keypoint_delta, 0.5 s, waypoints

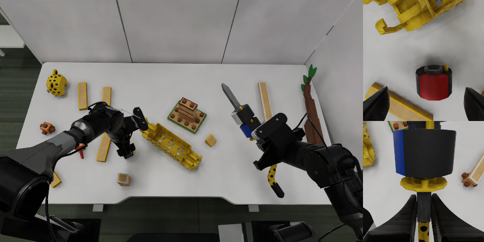R 231 601 223, -20 85 48, 80 -14 58, 14. L -180 762 288, 0 100 8, 43 7 -90, 76. Camera 856, 1 90 43, 100 -2 0

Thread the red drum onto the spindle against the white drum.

R500500500511498508489502492 L495513496497495477486506482
